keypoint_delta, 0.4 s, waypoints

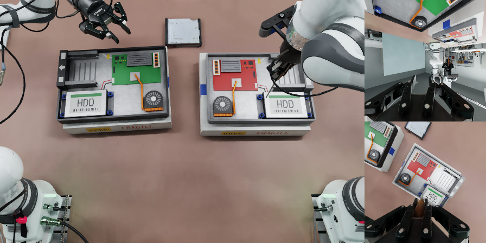R 284 745 431, 0 100 2, 83 -1 55, 24. L -185 714 551, 71 4 -71, 71 0 71, 40. Camera 1042, 0 94 35, 100 0 0

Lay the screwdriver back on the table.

R498505523516499521483500470 L500500500497500497504500503
